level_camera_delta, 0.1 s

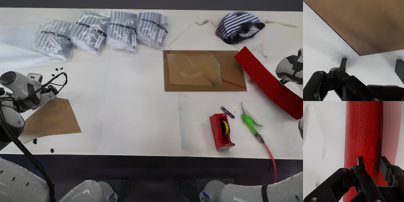R 750 744 433, 24 96 14, -82 28 -49, 32. L -666 898 402, -13 98 17, -80 0 -60, 81. Camera 902, 0 92 38, 100 0 0

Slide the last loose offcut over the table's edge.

R500500500500500500468 L509502469499500500499
